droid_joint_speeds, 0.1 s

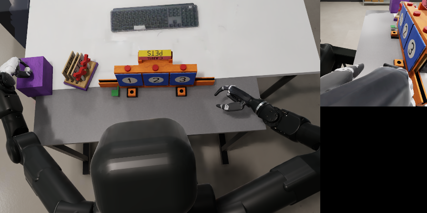R joints -68 -82 106 -12 57 -15 -10, 389 -238 167, -7 89 -45, 100 8 0, 35, tips -22 88 168, -23 142 175, -27 102 120, -46 104 116, -64 103 111. L joints -53 46 -3 49 40 6 -42, 556 512 122, 23 -33 -91, 84 54 2, 21, tips -5 93 164, -5 136 174, 7 100 122, 26 105 118, 44 108 116. Camera 55 -34 1146, 31 1 -95, -2 -100 -2

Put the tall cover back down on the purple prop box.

[0.00, 0.00, 0.00, 0.00, 0.00, 0.00, 0.00, 0.59, 0.000, 0.000, 0.000, 0.000, 0.000, 0.000, 0.000, 0.000, 0.000, 0.000, 0.000, 0.000, 0.000, 0.000, 0.000, -0.15, 0.16, -0.01, -0.45, 0.01, 0.34, -0.59, 1.00, 0.000, 0.000, 0.000, 0.000, 0.000, 0.000, 0.000, 0.000, 0.000, 0.000, 0.000, 0.000, 0.000, 0.000, 0.000]
